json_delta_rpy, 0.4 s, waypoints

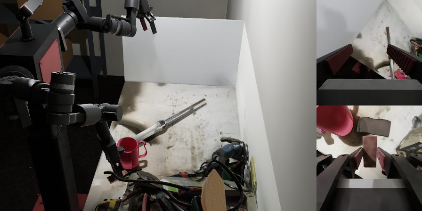R 366 -319 64, 15 10 -98, 60 -80 1, 37. L 417 439 379, 29 0 -96, 61 -77 19, 86. Camera 660 -1506 1269, -8 81 -57, 99 10 0

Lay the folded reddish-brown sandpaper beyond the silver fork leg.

{"right": {"position": {"x": 104.5, "y": 66.9, "z": 25.1}, "rotation": {"roll": 1.0, "pitch": -9.4, "yaw": 6.1}, "grip": 0.36}, "left": {"position": {"x": -1.3, "y": 0.6, "z": -2.0}}}
